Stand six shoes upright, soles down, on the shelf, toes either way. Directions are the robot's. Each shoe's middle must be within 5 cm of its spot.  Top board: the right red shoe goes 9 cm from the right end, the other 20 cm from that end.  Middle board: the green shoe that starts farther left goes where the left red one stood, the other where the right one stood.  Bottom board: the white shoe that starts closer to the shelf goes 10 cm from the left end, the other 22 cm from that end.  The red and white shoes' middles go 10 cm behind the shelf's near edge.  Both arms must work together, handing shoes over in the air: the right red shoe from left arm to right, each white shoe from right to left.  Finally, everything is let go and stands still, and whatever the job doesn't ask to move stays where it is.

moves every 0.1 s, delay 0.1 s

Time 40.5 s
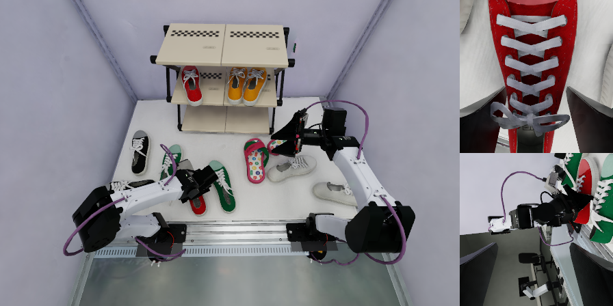C559 R533638341405518524518598499088 L456701318477587543589501545071

R495507500501496498500 L503461491496499505490
R494508500501496498500 L512451494498501504490
R495506500501496498500 L515458498
R495504500502496498500 L519460500502504500490
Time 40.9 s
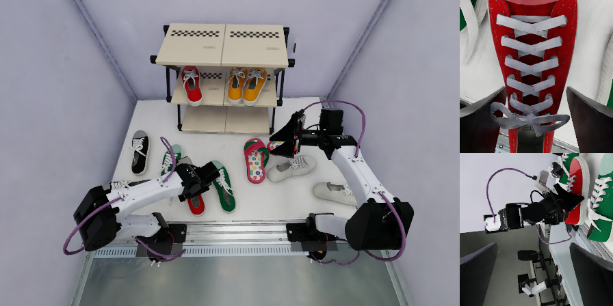C559 R532641340404519521519598499088 L458691317475588539590507543071

R494504501502496498500 L520460502503507498490
R493504501502495498500 L525456505504510497490
R491506501502494498500 L526454506505517495490
R490507502502493497500 L522456505505522496490
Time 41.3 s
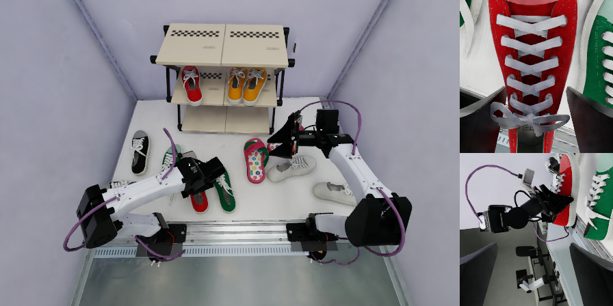C559 R530643340404521517521598500088 L464681318479588542593504537071

R488508502502492497500 L518462504505526496490
R487509502502491497500 L518463503506528495490
R487509502503492497500 L519464504507530493490
R487509502503493497500 L522465506508530492490
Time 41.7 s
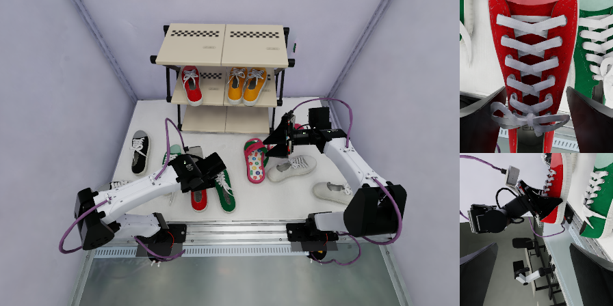C559 R527646340403523511523597501088 L465676317487589545598506517071

R487507501503494497500 L525468508509530491490
R487506501502494497500 L526469509509530490490
R488504501502495498500 L528470509509531490490
R489504500501496498500 L528470509509531489490
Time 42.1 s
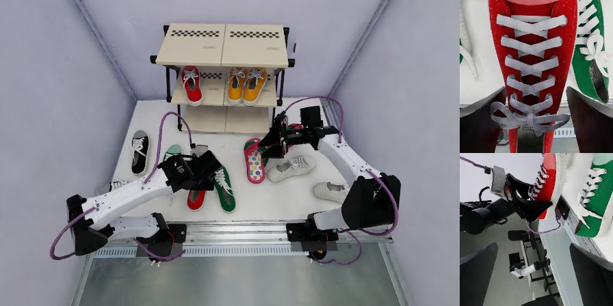C559 R523649340403525504525597504088 L468672317503588547599504486071

R492502500501497499500 L528471510509531489490
R494500501 L528471510509531489490
R497499502 L528471509509532489490
R498499503 L528471508510532488490
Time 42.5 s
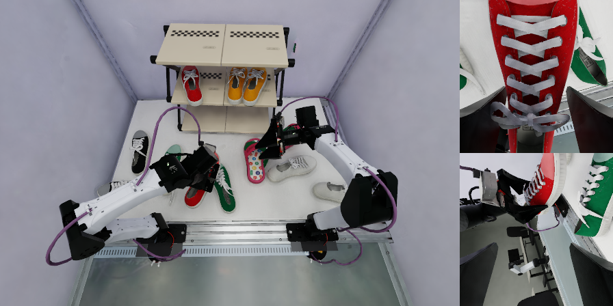C559 R521650339403526502526597503088 L471670318518588544592502460071

R498499503 L529470508510531487490
R498499503 L529469508510531486490
R498498503 L529470508510531486490
R498498502 L530469508510531486490
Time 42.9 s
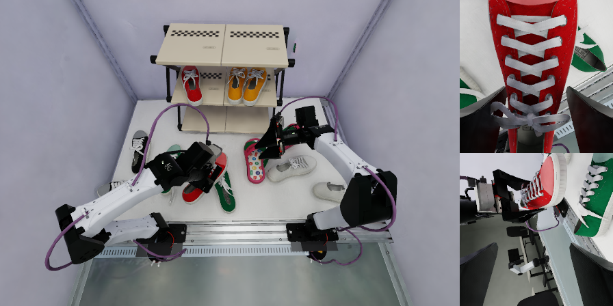C559 R521650340403526501526597504088 L473668318531587538578500437071

R499498501 L531468507511532486490
L532466506511533485490
L532465508511531485490
L532463511511528484490
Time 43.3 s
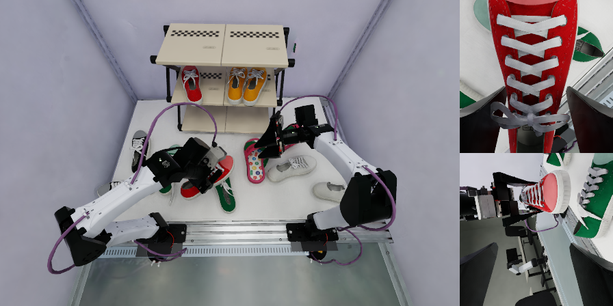C559 R521650340403526501526596505088 L474668318540587530561499421071

L530464511511521485490
L529466510510518485490
L528467508509517486490
L527466510509515486490
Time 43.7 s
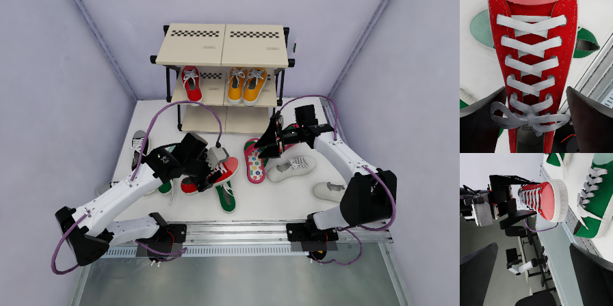C559 R521650340403526501526596505088 L476666319547585524546499411071

L526466511508513486490
L524468509508510487490
L523470507507507487490
L522471505506505488490
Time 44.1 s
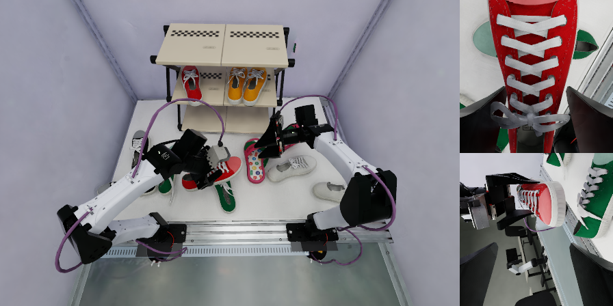C559 R521650340403526501526596505088 L477665321551584521539500408071

L521471505506504488490
L521471505506504488490
L521471505506504488490
L520474505506504488490
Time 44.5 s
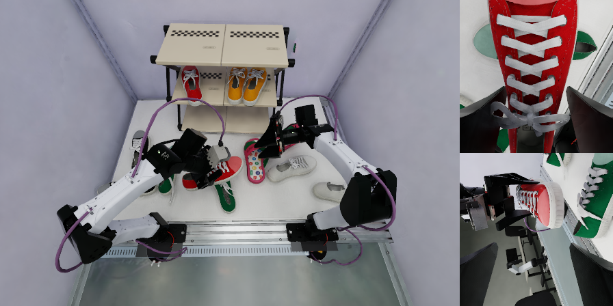C559 R521650340403526501526596505088 L478662321553582521537500407071

L516481504505503491490
L509490502503502494490
L504494501502500497490
L501496500
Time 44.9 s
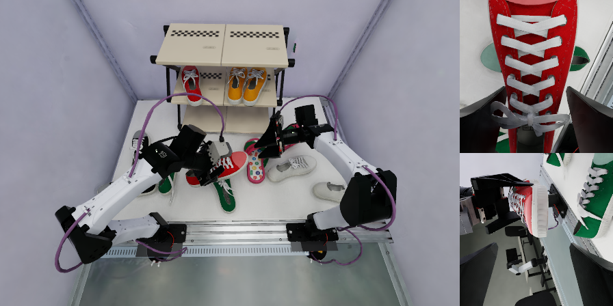C559 R521650340403526501526596505088 L482659322560577523535500406071

L500497500
L499498499
hold
hold
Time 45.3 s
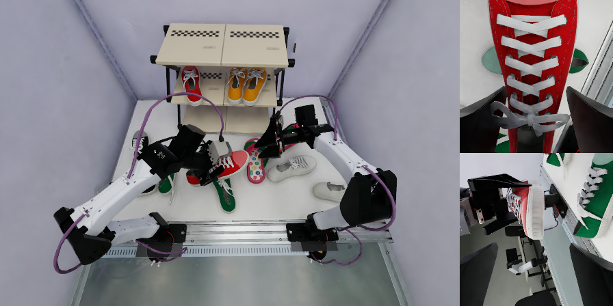C559 R521650340403526501526596505088 L482657322561576523535501406071

L499502501
L499502501
L499502501
L499502501
L499502501
L499502501
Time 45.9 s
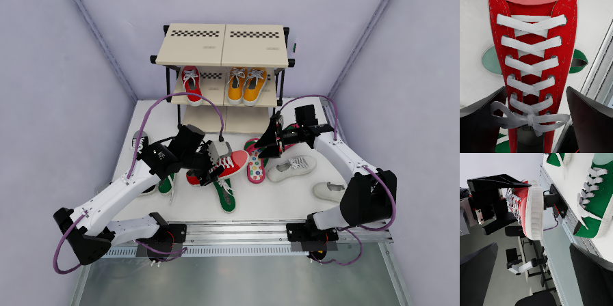C559 R521650340403526501526596505088 L482657322561576523535501406071

R492500501502502499500 L499502501
R485499502504505499500 L499502501
R479501497504505499500 L499502500
R478503492503505500500
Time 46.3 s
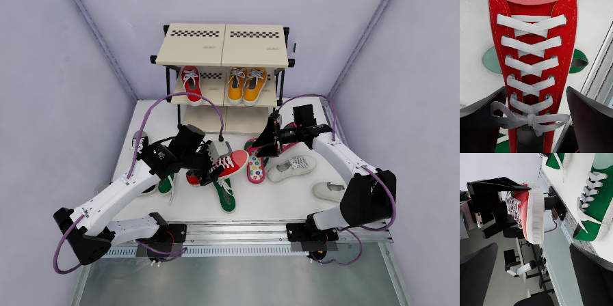C559 R517650340404527503527596508088 L482657322560576524536501407071

R479503490502504500500
R479505490501503500500
R482506492501503500500
R484506494500503500500
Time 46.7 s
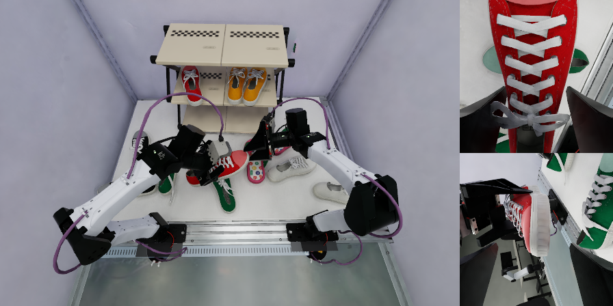C559 R510651337404527503528596509088 L482657322560576524536501407071

R487506493500502500500
R488506491500501500500
R492507491
R497506494
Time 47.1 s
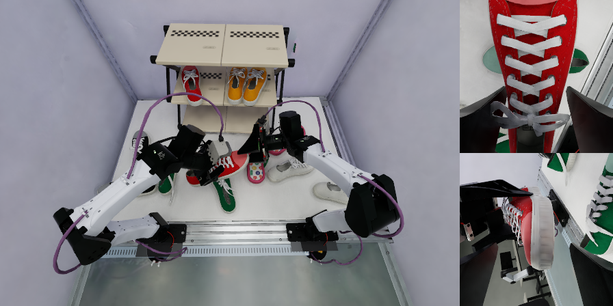C559 R505652335404528503528596509088 L482657322560576524536501407071

R501504497500502500460
R502502498500502500460
R502503497500502500460
R502503497500502500460
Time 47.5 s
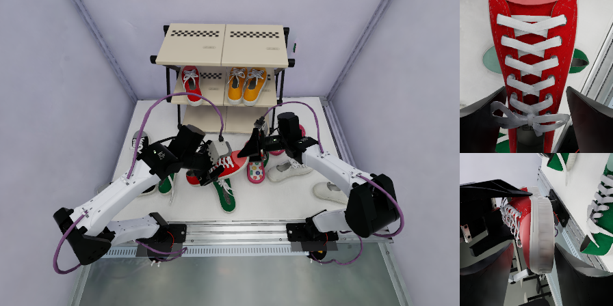C559 R505653335404528504528596509045 L482657322560576524536501407071

R502502497500501501460
R501497497500500501463
R501497498500499501463
R500497499500499501463
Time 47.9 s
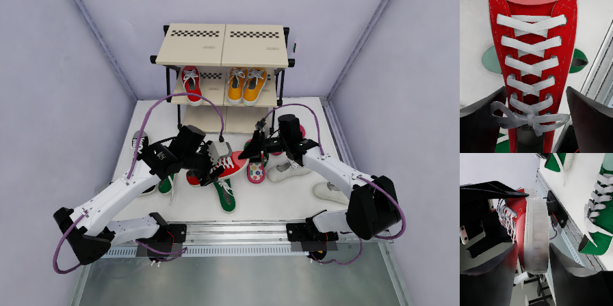C559 R505654334404528505529595508038 L482657322560576524535501406071

R500497499 L500501501499500500518
R500497499 L500501500499500500518
R500497499 L500501500499501500517
R500497499 L498502498
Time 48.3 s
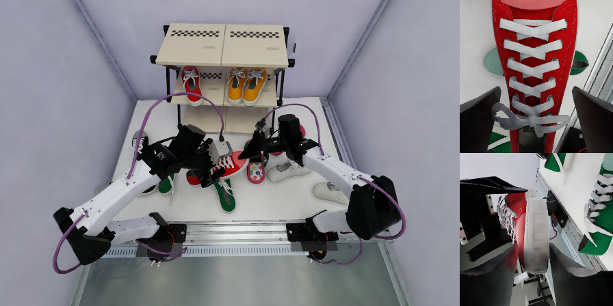C559 R505654334404528505529595508038 L483657323561575525535502406086

R500497499 L497504496498501502500
R500497499 L497504496498501502500
R500497499 L497504496498500502500
R500498498 L487496488495502504500
R500498498 L476488481493503506500
R500497498 L478487482494503505500
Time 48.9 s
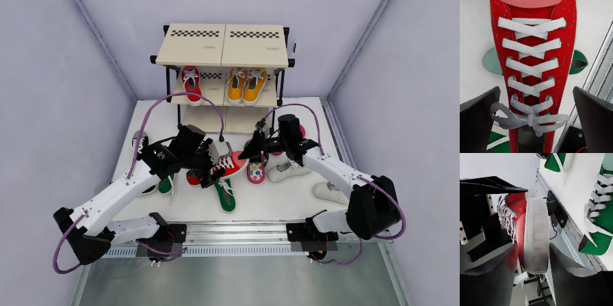C559 R505654334404528505529595508038 L482657322560576523535500406087

R500498499 L477476484497503503500
R500498499 L476472483498503502500
R500498499 L480473486
R501498498500501500490 L483467493502501499500
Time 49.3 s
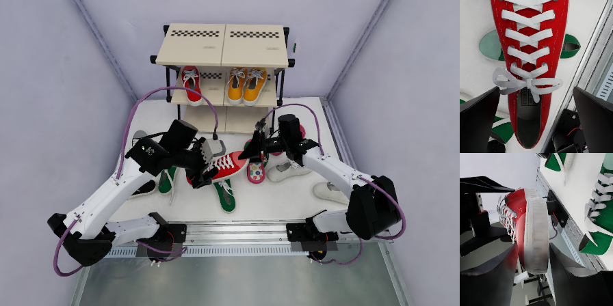C559 R505654334404528504528596508038 L475649319559578520535498406087

R503498498 L486465497504500497500
R511496495498505499490 L489473500504500498500
R519496493497509498490 L493484500
R528492489495514498490 L492495498503503503500
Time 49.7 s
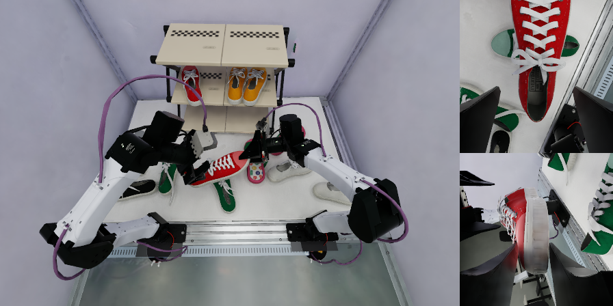C559 R506652333404527505527596509038 L473640319561576524536501407087

R534488490495518497490 L488497500505503506500
R536483493495522498490 L483490511512503508500
R535480497495525498490 L480483522519502510500
R525491501494521497490 L481484523518501510500
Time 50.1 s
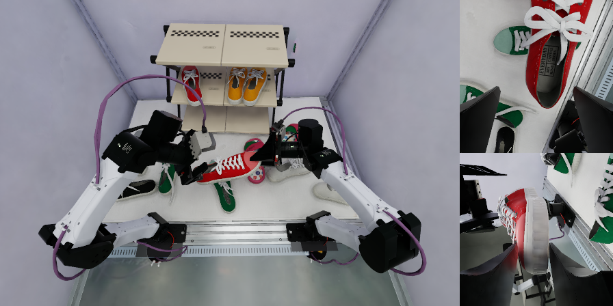C559 R518641327405524521526596507038 L470638320559576527533508406087

R522490505493523498490 L483488528521501512500
R521489508493525498490 L485493532522502513500
R524482512494529499490 L486496538525502515500
R526474513497532500490 L488496542528502515500
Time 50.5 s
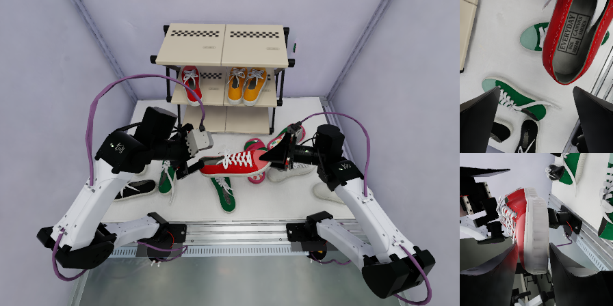C559 R524635324410523537525597501038 L466635326553575539529527408087

R525468517498533501490 L489499544528502515500
R525463521499534502490 L490499543529502515500
R526461524501535502490 L491495543530502515500
R526462525501535502490 L492492543531502514500
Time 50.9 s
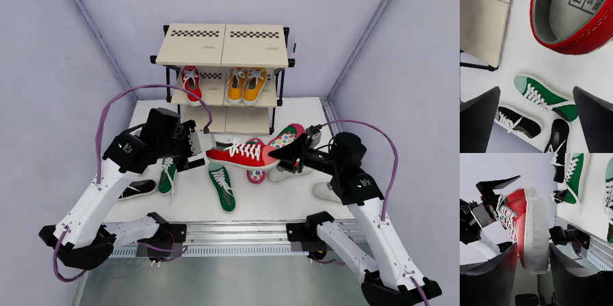C559 R529627323419521555523597496038 L464638336545573551522546414087

R527462525502535502490 L493490543531502514500
R528461526502535503490 L494490542531503514500
R532459527504537503490 L495488542531502514500
R534457528505538503490 L495487542531502514500
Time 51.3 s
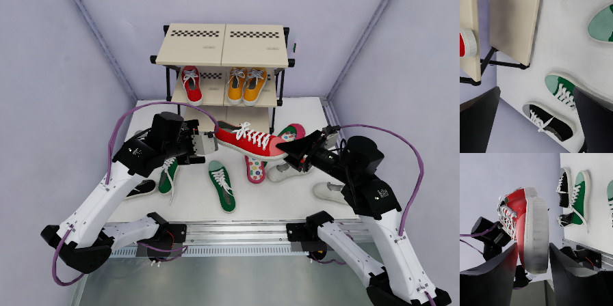C559 R534617325436520574520598490038 L462640347538564567510569428087

R536454527506539503490 L495485541532502514500
R538451527507539504490 L495484541532502514500
R540449527507539505490 L494482540533501513500
R540450528507540506490 L493480541533501513500
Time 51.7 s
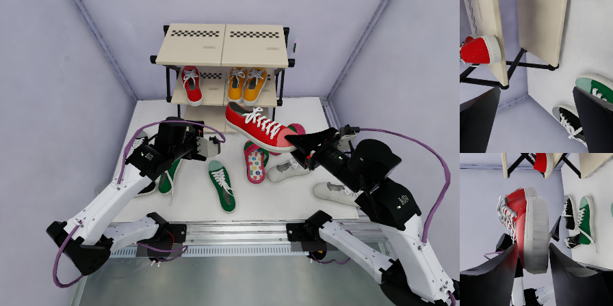C559 R538608325451517585517598490038 L462642355535554576498582443087

R537451527507538506490 L492482540532500512500
R533451524507536506490 L491483539531499512500
R530450523507535507490 L492489540529499512500
R529449522507535508490 L493495541527499513500
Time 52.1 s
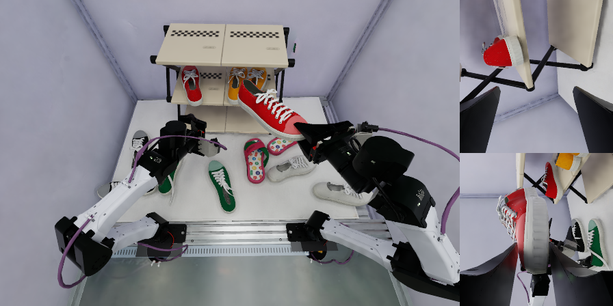C559 R542597327468514594513599490038 L461642365533539586486592464087

R526455523507533508490 L494495540523499512500
R524463522506531507490 L496491535521499509500
R523470521505528506490 L498486529518499507500
R520474517504524505490 L499486521516500504500
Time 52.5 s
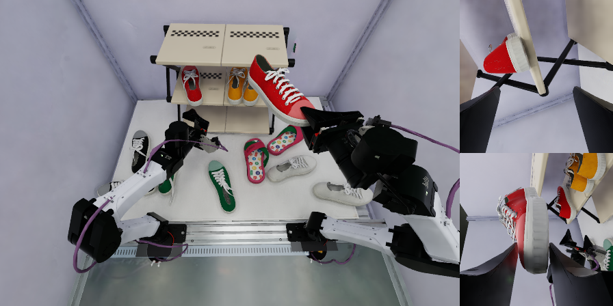C559 R544587331487509599507599492038 L459646377528527592474594480087

R516477515504520505490 L499490517512500503500
R514481514504518504490 L499493514509499502500
R511485514503516503490 L499495513507499502500
R510484514503515503490 L500496512506499502500
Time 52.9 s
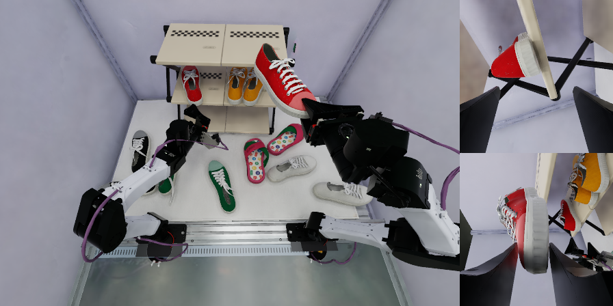C559 R543585334494509599507599491038 L460646382528522593471595486087

R510482513504515504490 L499494512506499501500
R510483514504515504490 L499493512506499501500
R511485512504514504490 L498491510506499500500
R512484511504514504490 L498489508506499500500
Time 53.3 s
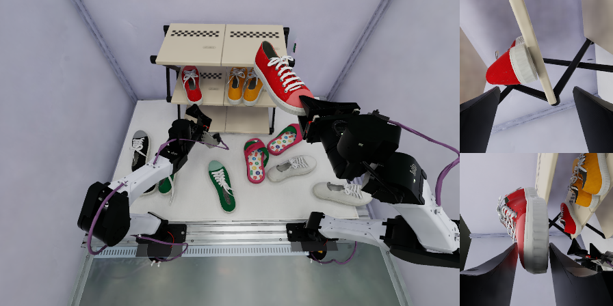C559 R542584336496509600507599491038 L460648384528522593469594487087

R514483509504513505490 L498486505506499499500
R515482508505513505490 L498486504506498499500
R515484508504513505490 L498487504505498499500
R515485508504513504490 L498488504505498499500
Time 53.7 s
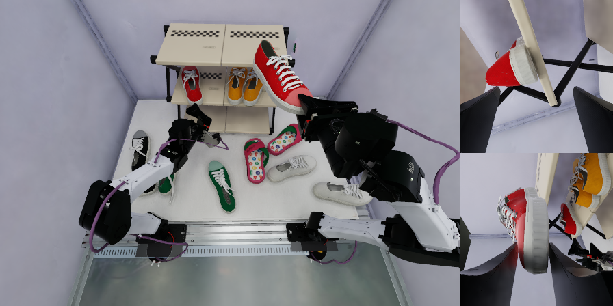C559 R542584336497509600506599491038 L460647385528521594469594488087

R514486507504512504490 L498490503504498500500
R513489505503510503490 L498491503503498500500
R512494503502508502490 L497493502
R509497502501506501490 L498495501
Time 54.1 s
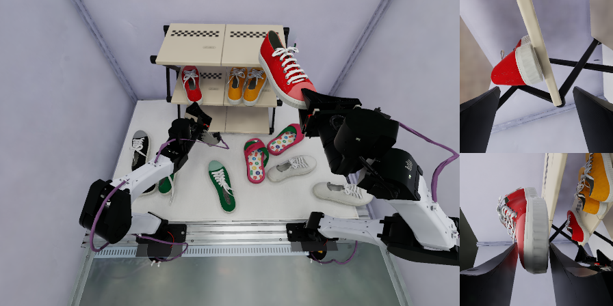C559 R543581338503506600502600494038 L460645385529518594469595491087

R506500501500504500490 L498499500
R502502500 L499501500
R499503500
R497504500
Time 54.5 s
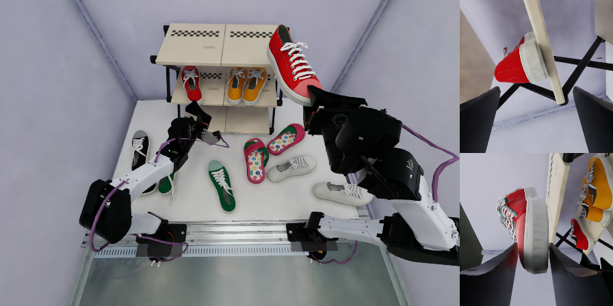C559 R546579338509505599500600495038 L460644386527517595469595492087

R497504500
R497504499
R497504499 L501502500
R497504499 L500502500
R498503500 L501502499
R498503500 L500502499
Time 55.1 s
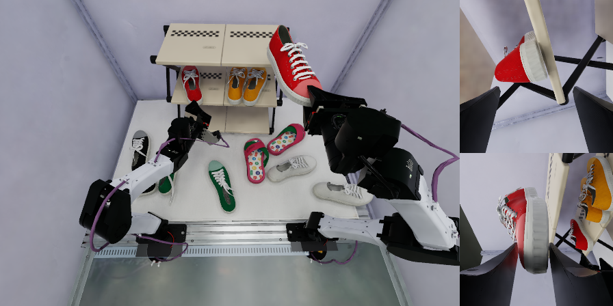C559 R546580338509505599501600495038 L460644386527517595469595492087

R498502500 L500502500
L500502500
L500502500
hold
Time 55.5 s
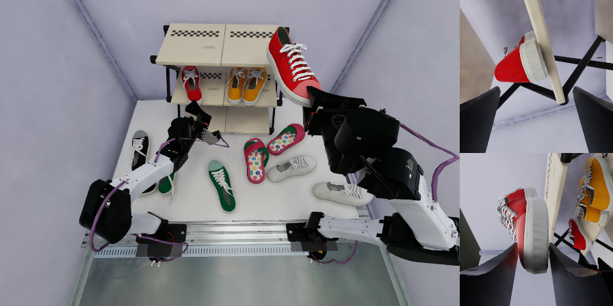C559 R546580338509506599501600494038 L460644386527517595469595492087

hold
hold
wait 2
R500501513500504501490 L504501506499502500500
R500501526500508502490 L509501512497504500500
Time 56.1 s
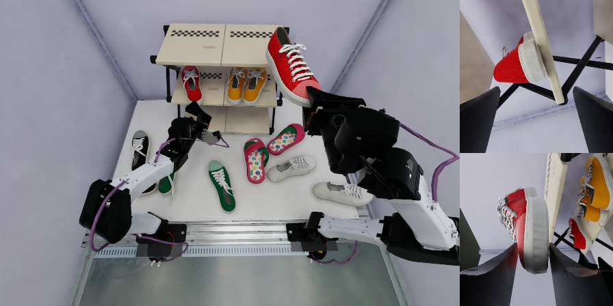C559 R545580338508506600502600494038 L460645386527518595469595491087

R492504537499514502490 L511499518497505500500
R485504541500518502490 L511497520498505499500
R484500529501513503490 L508498514499504499500
R484498526503514503490 L508501513499503499500
